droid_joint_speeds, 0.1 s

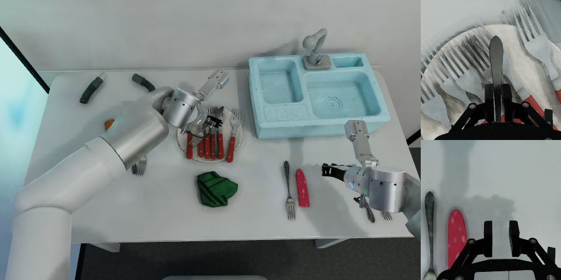R joints 74 76 -90 -112 117 32 -41, 459 -319 81, 53 4 -85, 2 -100 -3, 17. L joints -80 14 90 -57 -95 49 14, 620 13 68, 44 -29 -85, -55 -84 1, 8. Camera 145 8 851, 45 1 -89, 2 -100 0

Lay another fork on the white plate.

[-0.01, 0.34, -0.01, 0.07, -0.25, 0.14, 0.44, 0.76, 0.01, 0.03, -0.01, -0.03, -0.02, 0.00, 0.03, 1.00]
